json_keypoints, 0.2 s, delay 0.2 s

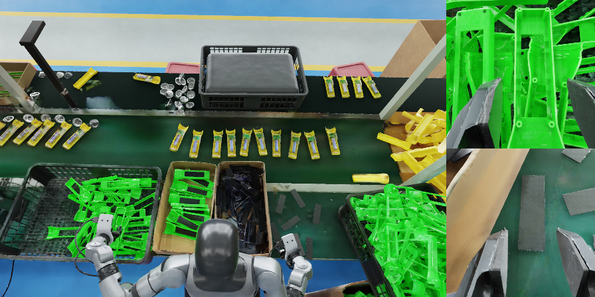R 146 -245 34, 70 30 -65, 38 -92 -1, 40. L 165 441 106, 65 7 -76, -2 -99 -11, 51. Camera -97 0 1197, 51 1 -86, 3 -100 1
{"right": {"points": [62.4, -280.6, 111.6, 134.8, -216.9, 34.2, 158.0, -272.4, 33.4]}, "left": {"points": [87.7, 433.6, 197.3, 164.5, 405.9, 102.4, 166.2, 476.9, 109.9]}}

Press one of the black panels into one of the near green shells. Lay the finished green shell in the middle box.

{"right": {"points": [62.3, -280.8, 83.4, 134.4, -216.9, 5.6, 157.6, -272.7, 4.8]}, "left": {"points": [85.7, 436.3, 173.9, 161.8, 408.5, 78.4, 163.3, 479.5, 85.6]}}
